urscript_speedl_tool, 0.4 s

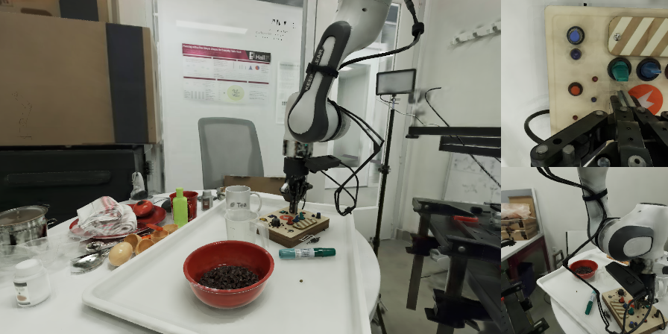R 134 259 707, -2 100 0, -71 -1 -71, 0. Camera 312, 0 17 98, 100 -1 0

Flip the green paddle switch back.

speedl(in_tool([0.032, -0.004, -0.002, -0.01, -0.02, 0.00]), a=5)
rq_move(255)
